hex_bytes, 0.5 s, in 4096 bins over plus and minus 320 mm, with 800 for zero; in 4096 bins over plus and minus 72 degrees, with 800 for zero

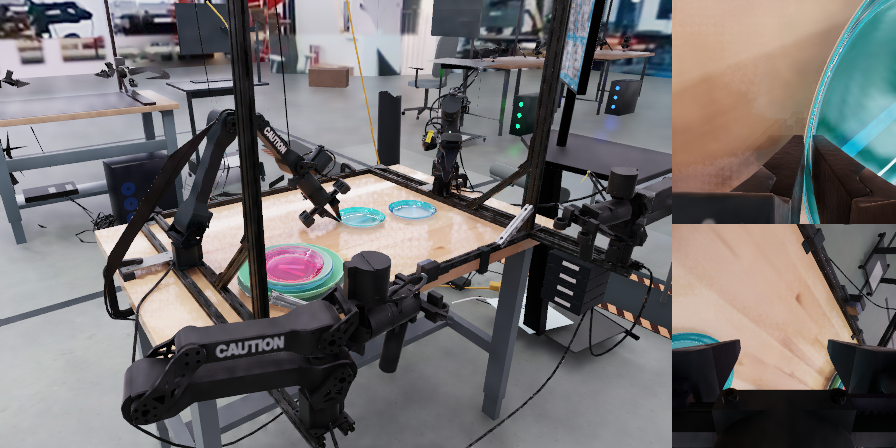R 339 450 1395, -11 74 -66, -12 -67 -73, 80. L 9 593 1376, 57 79 22, 73 -61 30, 4. Camera 611, 0 41 91, 100 0 0

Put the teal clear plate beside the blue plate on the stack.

8008008008008008000007CB8C26B472F7E6829FFF
